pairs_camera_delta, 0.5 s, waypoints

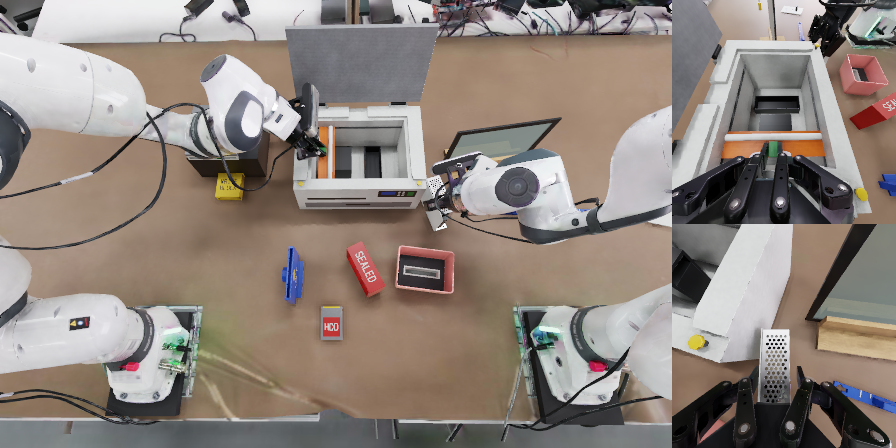R 285 -61 928, -8 1 100, 96 -28 8, 57. L -42 -197 920, 55 27 79, -1 95 -32, 14. Camera 938, -2 -32 -95

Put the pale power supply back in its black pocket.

R: position x=+0 y=+1 z=-4 rotation rx=+0.3 ry=+0.0 rz=-0.2 grip=+1 | L: position x=+0 y=+0 z=+0 grip=-14
